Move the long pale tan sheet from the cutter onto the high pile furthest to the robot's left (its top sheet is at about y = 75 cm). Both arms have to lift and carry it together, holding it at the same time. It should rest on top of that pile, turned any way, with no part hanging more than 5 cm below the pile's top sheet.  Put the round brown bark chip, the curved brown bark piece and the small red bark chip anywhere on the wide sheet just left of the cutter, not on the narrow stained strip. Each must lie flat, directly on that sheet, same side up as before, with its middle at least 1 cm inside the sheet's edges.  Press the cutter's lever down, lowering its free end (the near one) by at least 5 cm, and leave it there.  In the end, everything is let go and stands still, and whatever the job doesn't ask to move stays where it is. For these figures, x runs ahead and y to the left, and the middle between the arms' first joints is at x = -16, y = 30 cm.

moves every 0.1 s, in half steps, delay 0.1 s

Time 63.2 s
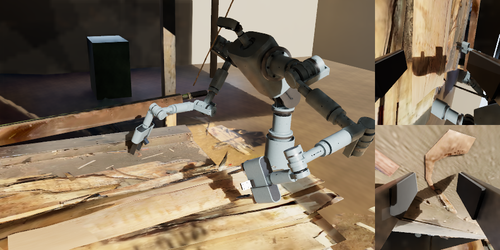C521 R420730749461590517460500408057e516673792 L540679558446550568469414539088e651621552

R500510500
R500510500
R500508500
R500504500502500501495e492498510
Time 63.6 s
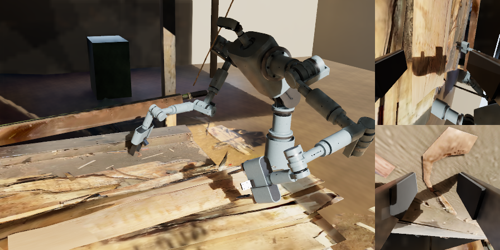C521 R419731749460590517460499408056e515673793 L540679558446550568469414539088e651621552

R502502501502500501495e492498510
R499500502500500500493
R499502502500500500493
R501502503500500500493
